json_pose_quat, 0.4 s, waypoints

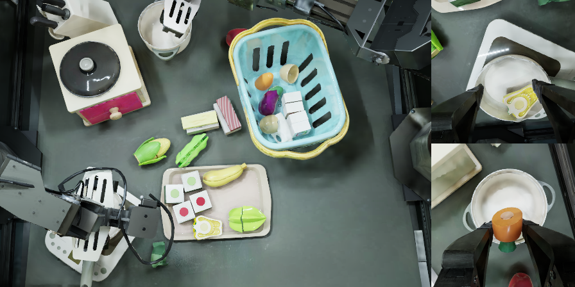R 297 81 104, 11 41 -91, 96 -29 -1, 30. L -95 210 88, 8 -3 -100, -98 16 -8, 59. Camera -166 3 891, 23 0 -97, -4 -100 -1
{"right": {"position": [0.297, 0.081, 0.104], "rotation": [0.134, -0.785, -0.580, -0.172], "gripper": 0.030}, "left": {"position": [-0.095, 0.210, 0.088], "rotation": [0.022, -0.649, 0.760, -0.036], "gripper": 0.059}}

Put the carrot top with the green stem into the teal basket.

{"right": {"position": [0.300, 0.078, 0.113], "rotation": [0.135, -0.785, -0.578, -0.176], "gripper": 0.000}}
